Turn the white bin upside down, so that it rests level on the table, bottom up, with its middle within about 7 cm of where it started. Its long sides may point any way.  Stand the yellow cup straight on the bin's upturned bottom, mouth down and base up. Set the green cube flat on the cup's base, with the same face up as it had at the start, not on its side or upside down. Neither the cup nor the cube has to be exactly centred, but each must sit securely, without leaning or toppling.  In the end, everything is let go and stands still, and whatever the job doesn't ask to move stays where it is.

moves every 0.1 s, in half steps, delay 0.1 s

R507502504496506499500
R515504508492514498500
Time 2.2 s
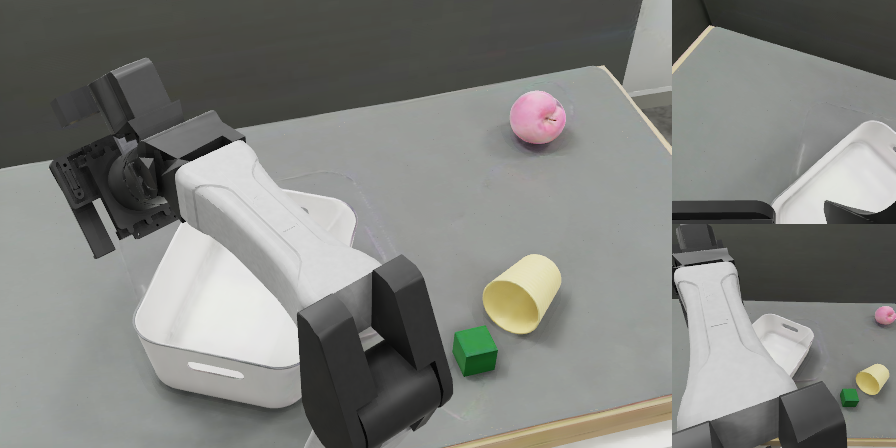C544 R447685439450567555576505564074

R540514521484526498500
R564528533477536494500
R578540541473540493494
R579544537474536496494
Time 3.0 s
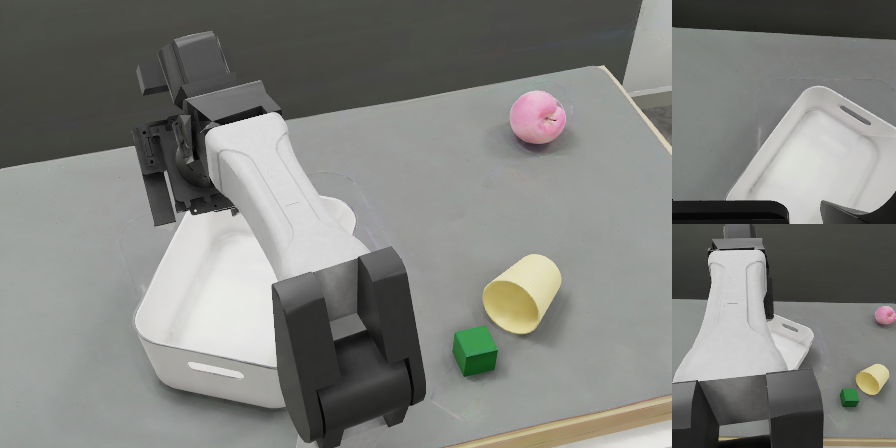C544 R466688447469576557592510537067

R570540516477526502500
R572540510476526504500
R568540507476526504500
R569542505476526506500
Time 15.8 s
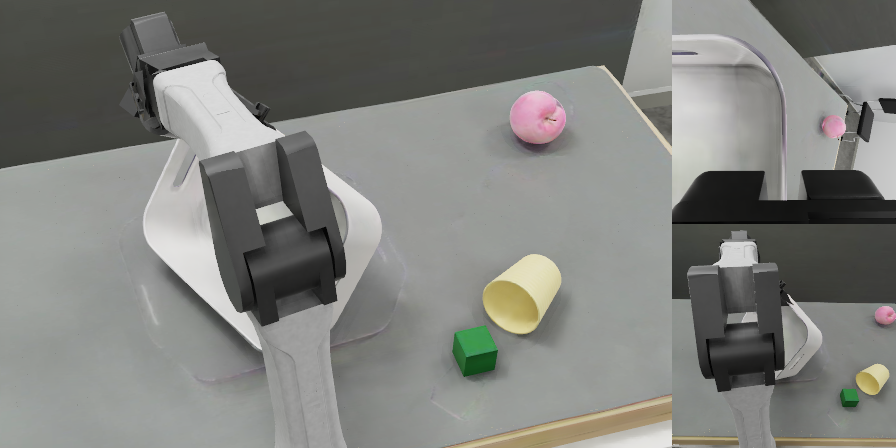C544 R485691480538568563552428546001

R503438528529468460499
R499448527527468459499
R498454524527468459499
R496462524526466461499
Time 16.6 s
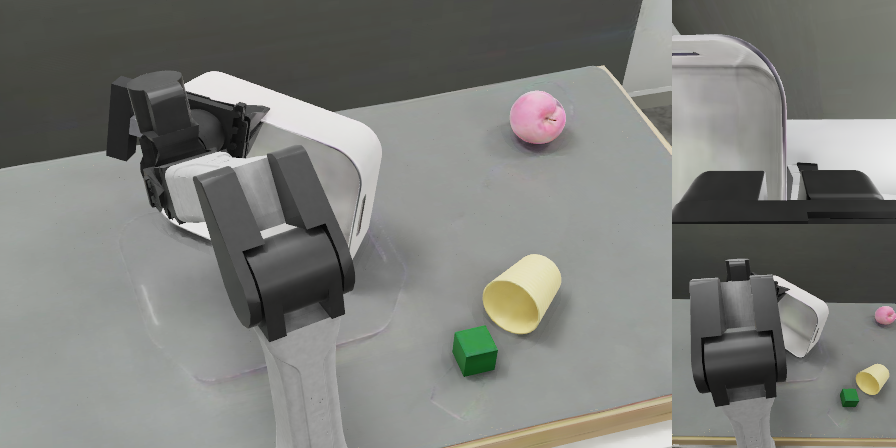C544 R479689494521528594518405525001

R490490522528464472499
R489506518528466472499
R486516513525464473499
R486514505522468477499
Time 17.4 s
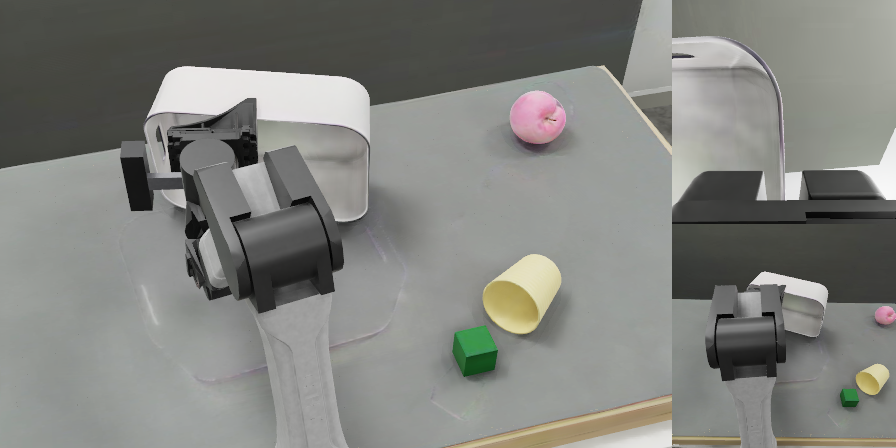C544 R475689497493494600502400494002

R499564471494496499498
R499568463490498498498
R501574455488500499498
R501574449484500498498
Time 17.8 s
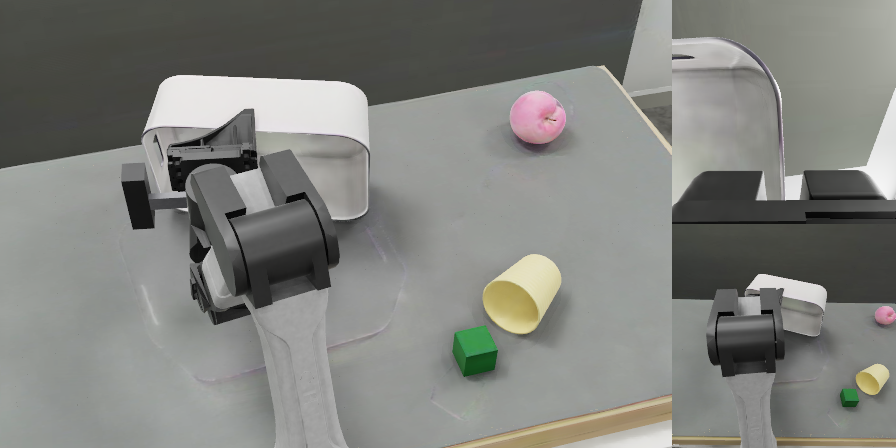C544 R475690493490488599501401488002

R500572442482502499498
R500574434478502498509
R498576425477502500500
R498574419475500500514
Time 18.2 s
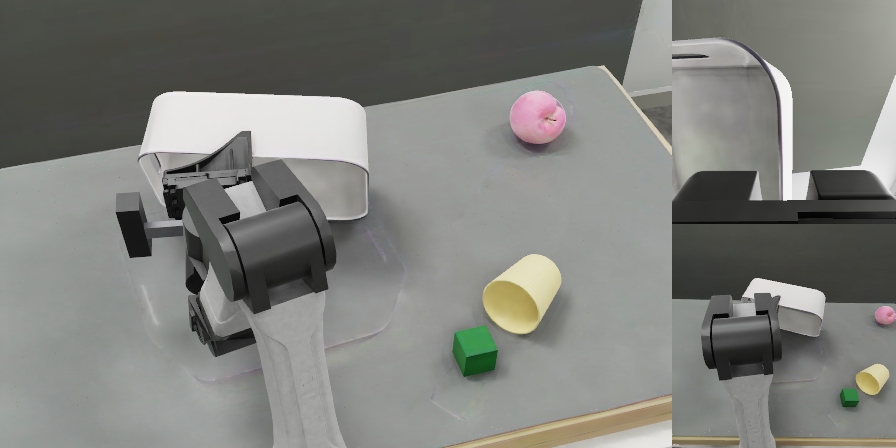C544 R474693484491488599499401488006

R497568415473500499500
R500558418476502498496
R506528427485504500487
R511510441492506500490
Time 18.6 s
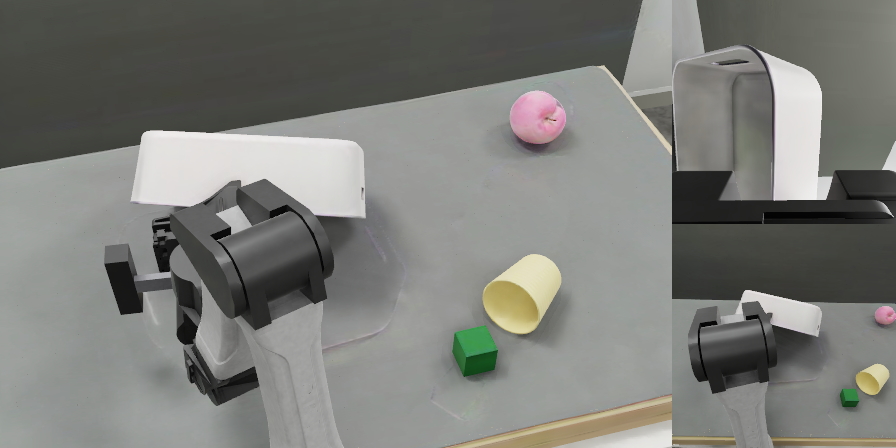C544 R471701471489499599496400499019

R511518447492506498495
R512522453490506498500
R513524458491504496500
R514522462491504496506
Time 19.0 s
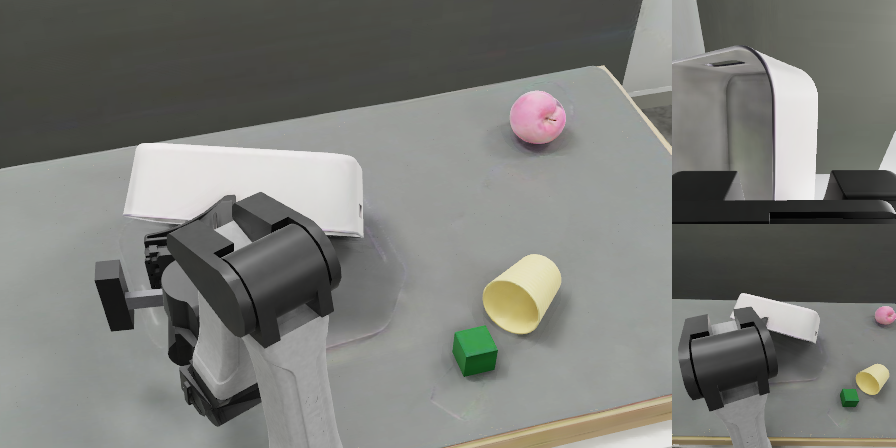C544 R471701464489499599497400499017

R515522467491504496500
R515518473491504496500
R515518475491504496514
R513518474493504494500
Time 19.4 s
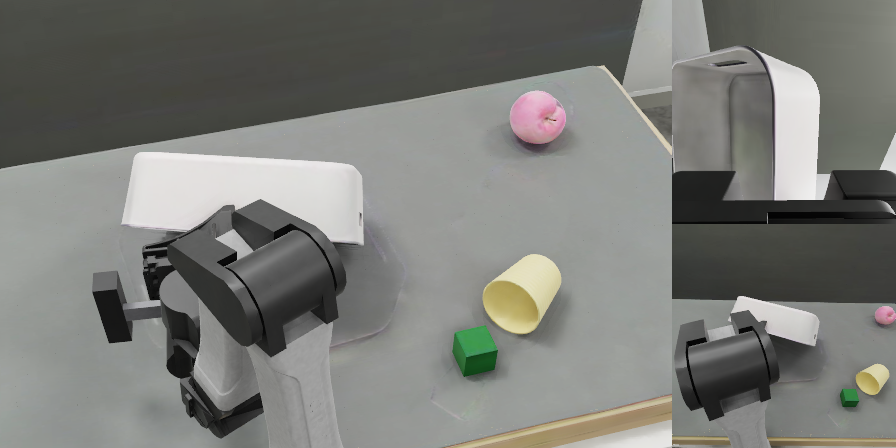C544 R471701461489501599496400500020

R511514472495504497494
R509500480500504500483
R510500484498504500488
R514514487493504496494
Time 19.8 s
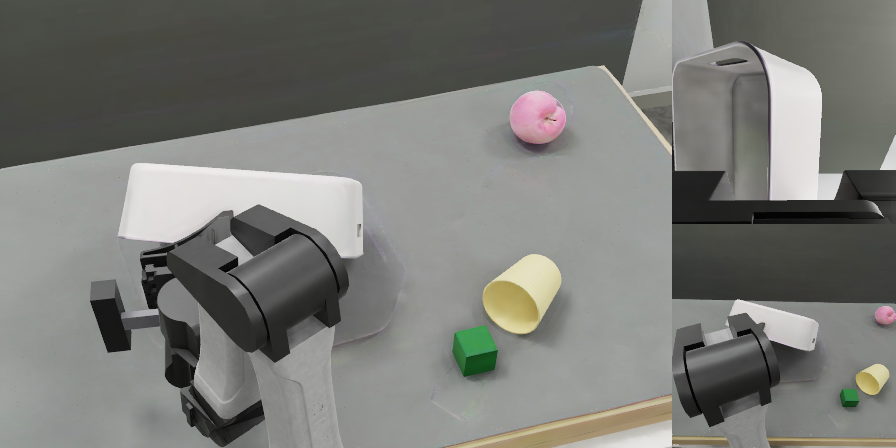C544 R470701458489501599496400500024

R513516489493504496494
R513518489493504496494
R513518489493504496504
R513518489493504496500
R513518489493504496500
R513518489493504496500
R513518489493504496500
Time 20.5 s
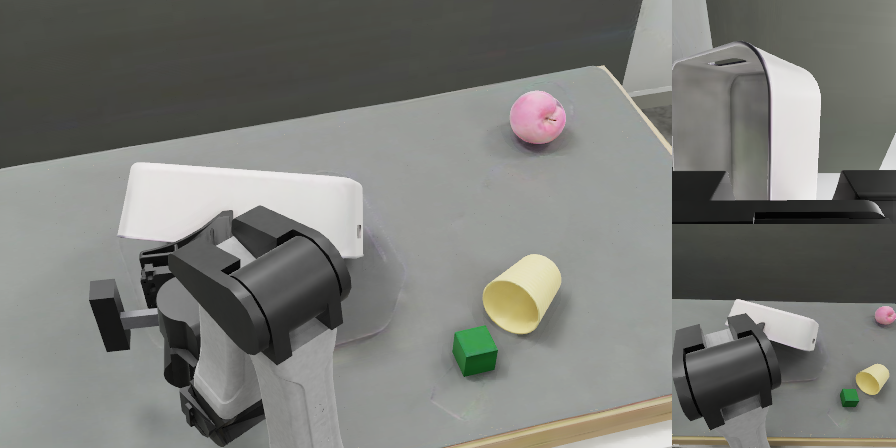C544 R470701458489501599496400500024

R513518491495504497500
R512516495495504497500
R511516497495504497500
R509516496495504497500
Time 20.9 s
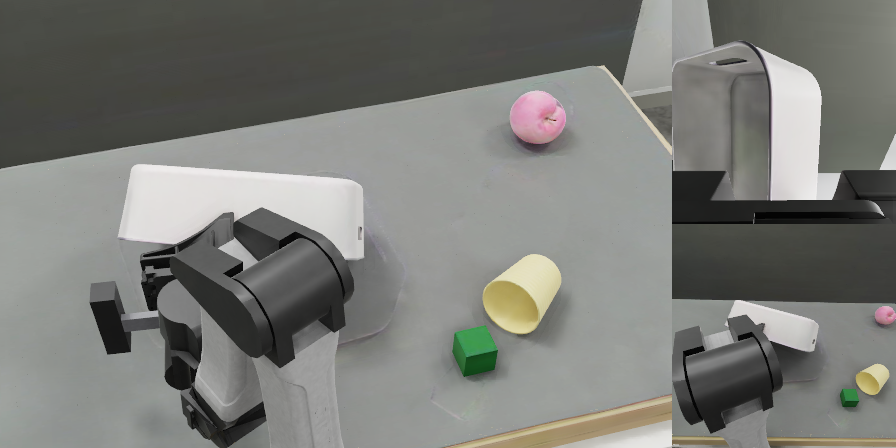C544 R471701457489501599496400501024

R509516496495504497500
R511516497495504497500
R511516497495504497500
R511516497495504497500
R509516496495504497500
R509516496495504497500
R509514496495504497500
R509514496495504497500
R509514498497504497500
R509512498
R509514498495504497500
R509516488495506497514
R509518480495508497508
R509514471497514497509
R501494471503516505500
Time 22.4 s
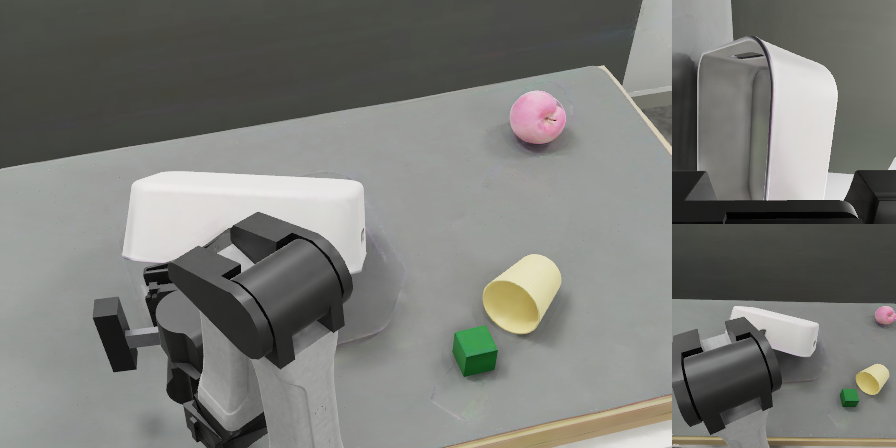C544 R472705454492507599491401507035

R502496469502518507518
R505492470504520509515
R507496473505522514520
R508500475504522517513
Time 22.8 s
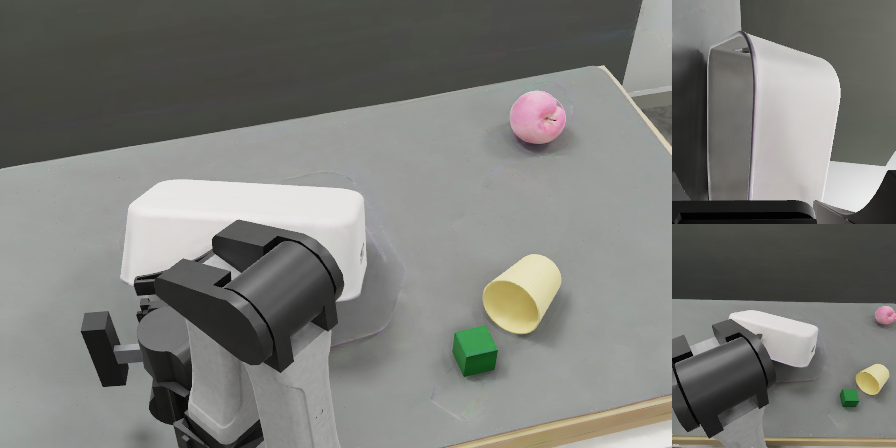C544 R472707448500509600491401509058

R508516477502524523507
R507528479503526530500
R504534483504526534500
R499526487506524541500
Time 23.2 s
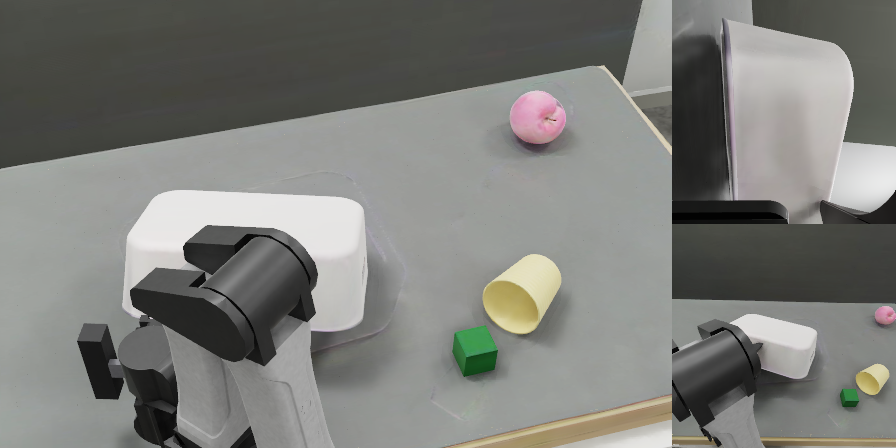C544 R474713443511513599496401513068

R497524495504522540500
R494524499503520538500
R489516503505516536500
R484508506507510537500
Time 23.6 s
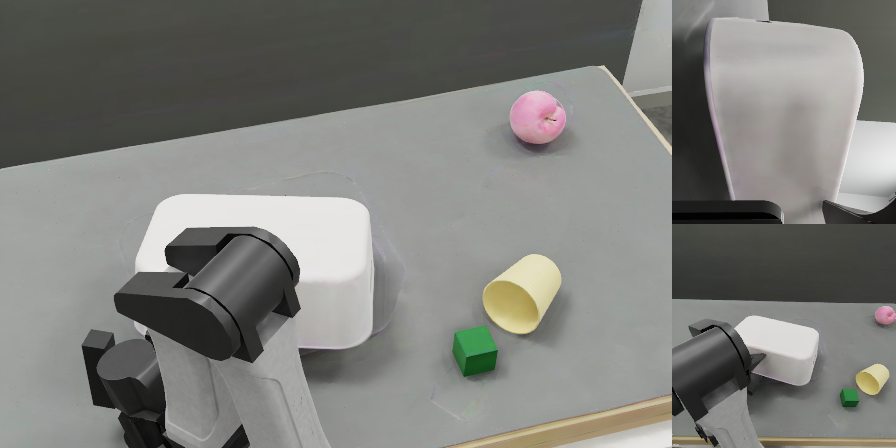C544 R477720439522518596503402518070

R474502512509506537500
R469500515509502537500
R465496518509500537500
R462490519510498535500
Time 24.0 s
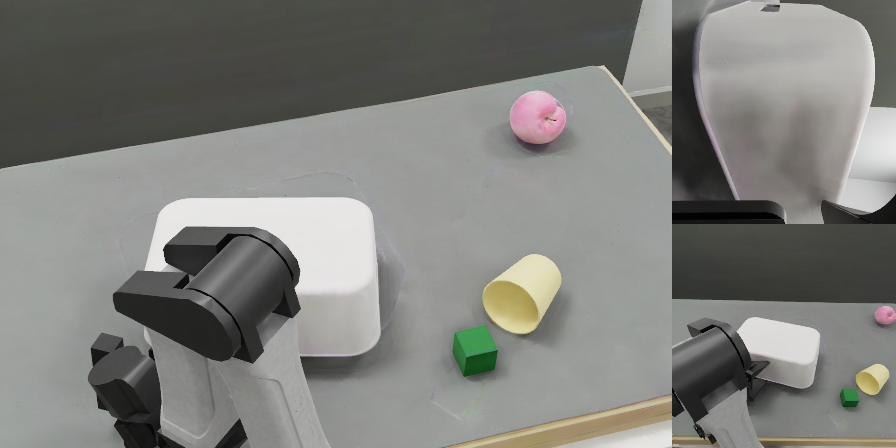C544 R479725437528521594507402520069

R462490521510498535500
R460490521508496533500
R459488523509496531500
R459484525509494529500
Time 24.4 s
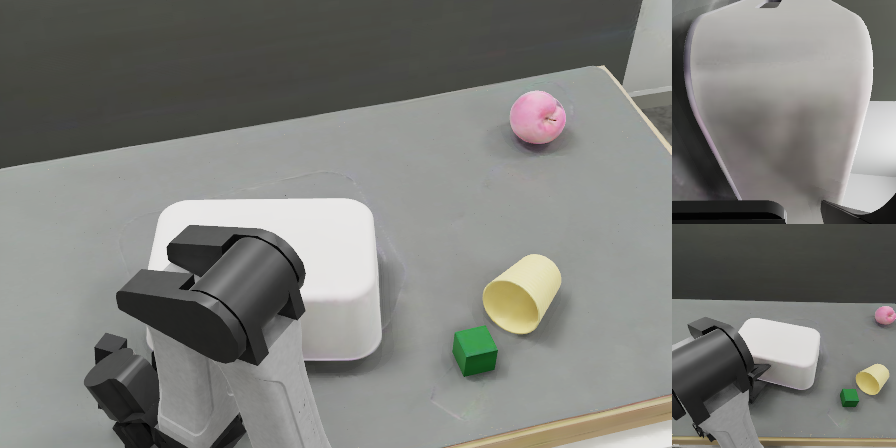C544 R480727437529524593512403521069

R459480525510494527500
R459478525508494525500
R459478525509494523500
R459478525511494523500
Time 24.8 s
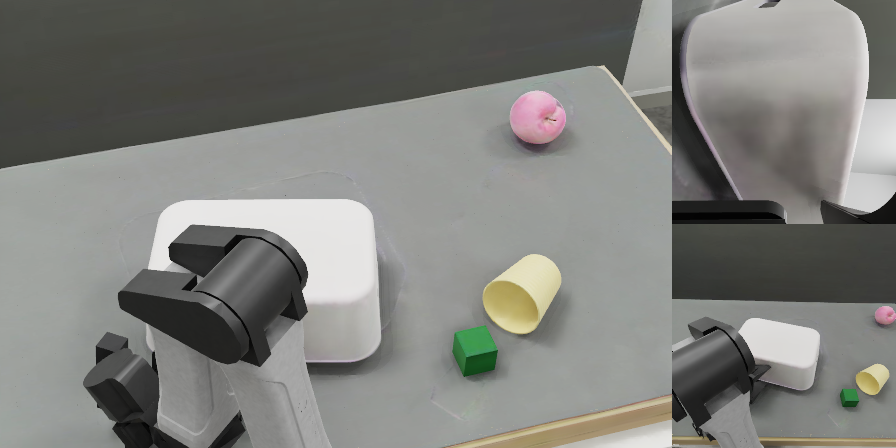C544 R479728436529525593514403522069

R461478525511494523500
R461478525509494521500
R461478523508494518500
R463478524508494518500
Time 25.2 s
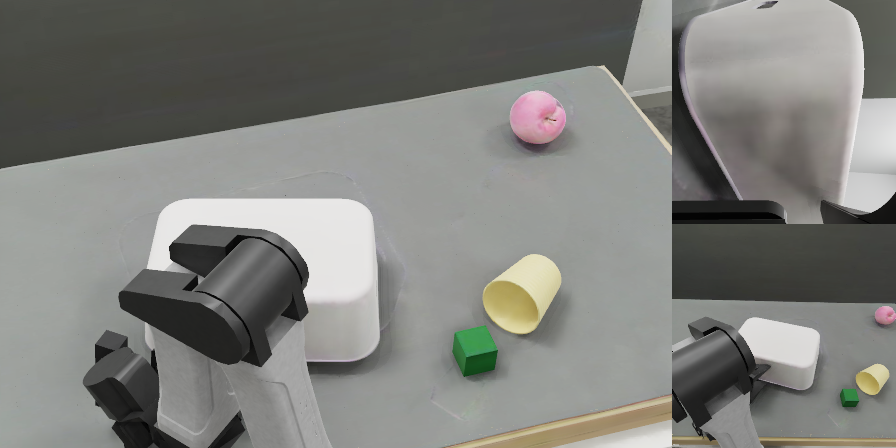C544 R479727437528525593515403521069

R463478524509494521500
R463478524509494521500
R463478524509494521500
R463478524510494519500
R463478524510494519500
R464478522508494518500
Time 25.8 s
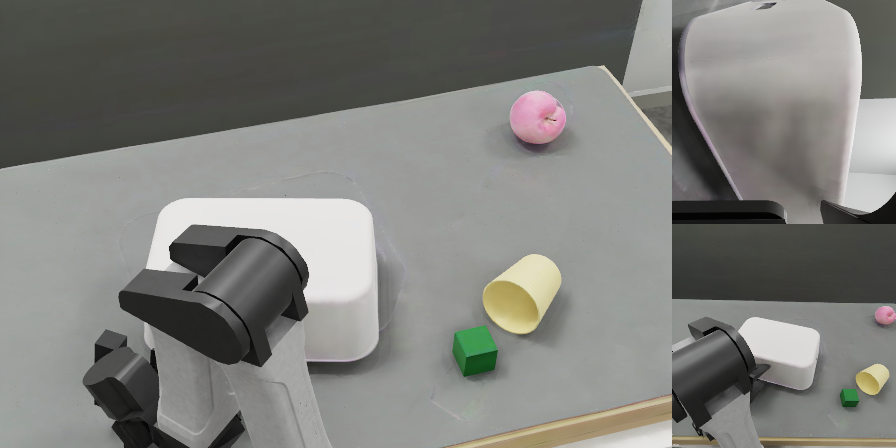C544 R479727437528524593516404521069

R466480520506494516500
R465480522508496517500
R465478522508496518500
R465478522508496518500
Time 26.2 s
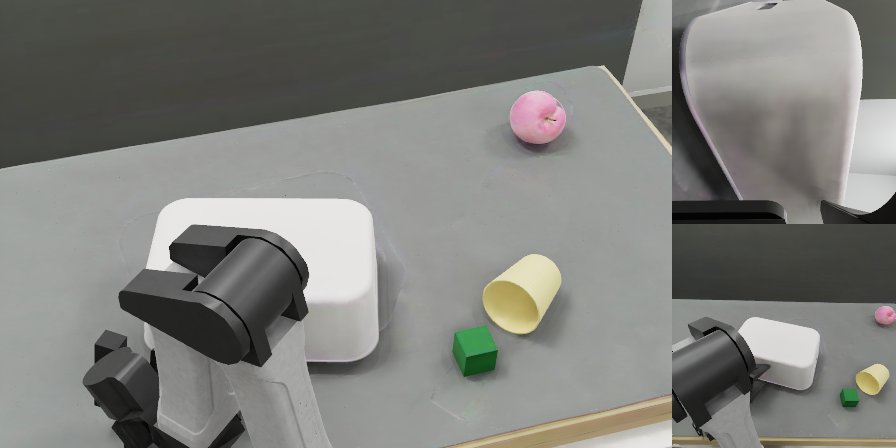C544 R479728437528525593516404521069

R500500500500500500500
R500500500
hold
R490494506
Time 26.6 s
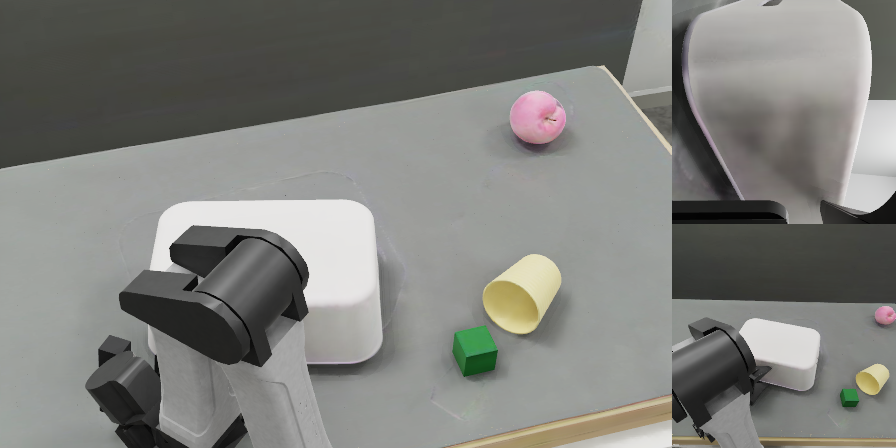C544 R480728436528526592513404523068

R490494508
R490494508
R488496499493498504500
R487496493484498506500
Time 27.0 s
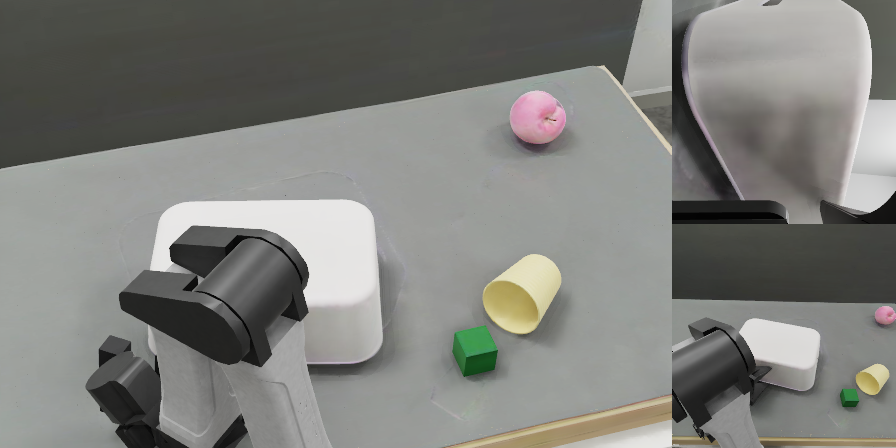C544 R480729436529526592511404524067

R482492481479498517500
R467490477476498529500
R454468480479498540500
R442448485486500554500
